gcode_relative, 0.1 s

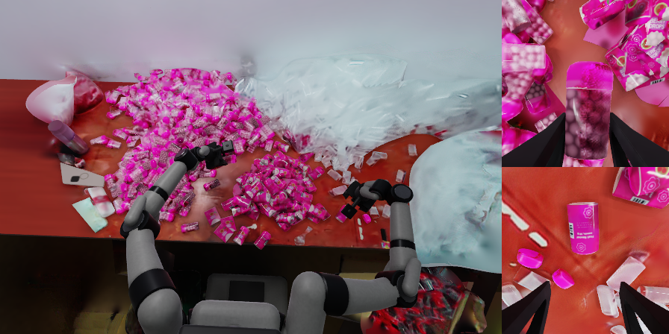R 430 -427 120, 0 0 -100, 65 76 0, 60. L 600 107 123, 21 -50 -84, -96 -25 -9, 35. Camera 68 -37 1138, 44 2 -90, 4 -100 -1

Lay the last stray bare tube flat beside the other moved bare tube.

T1 G91 G1 X0.0 Y0.0 Z0.0 A0.0 B0.0 C0.0 S60.3
T2 G91 G1 X-14.7 Y21.1 Z-0.8 A1.1 B-0.9 C0.6 S24.5
